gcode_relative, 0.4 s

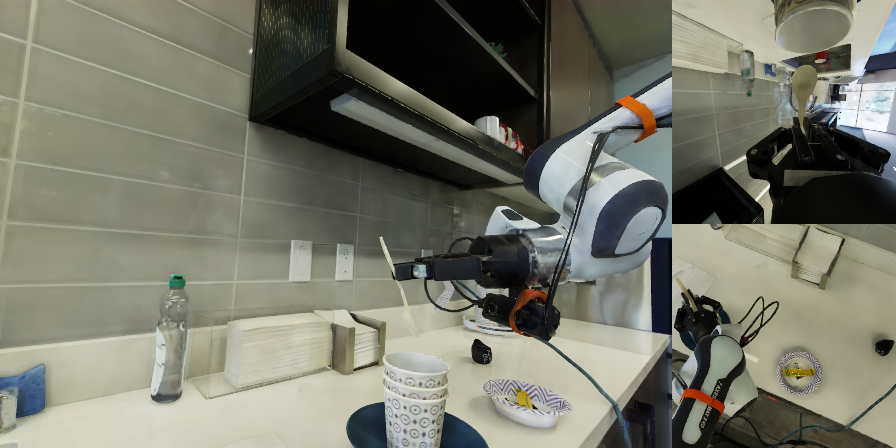R 516 155 271, 58 80 -16, -81 59 0, 10. Camera 232 527 295, 76 -65 8, -65 -75 6

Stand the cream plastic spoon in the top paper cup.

G91 G1 X-1.9 Y-0.2 Z-33.1 A0.0 B0.0 C0.0 S0.0
